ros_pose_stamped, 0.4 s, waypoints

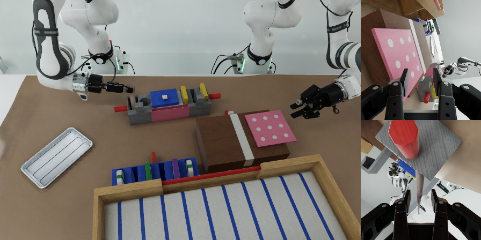R 328 -213 105, 1 97 -24, -77 -15 -62, 40. L 492 401 162, 30 -92 -26, -22 -34 92, 40. Camera 1060 -13 860, -60 1 -80, 1 100 0
right_pose: {position: {x: 0.3280, y: -0.2130, z: 0.1054}, orientation: {x: -0.712, y: 0.339, z: 0.259, w: 0.558}}
right_gripper: {position: 0.0403}
left_pose: {position: {x: 0.4919, y: 0.4006, z: 0.1623}, orientation: {x: 0.795, y: 0.001, z: 0.189, w: 0.576}}
left_gripper: {position: 0.0401}

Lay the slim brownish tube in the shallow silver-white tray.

right_gripper: {position: 0.0397}
left_pose: {position: {x: 0.4777, y: 0.4336, z: 0.1191}, orientation: {x: 0.677, y: 0.210, z: 0.206, w: 0.674}}
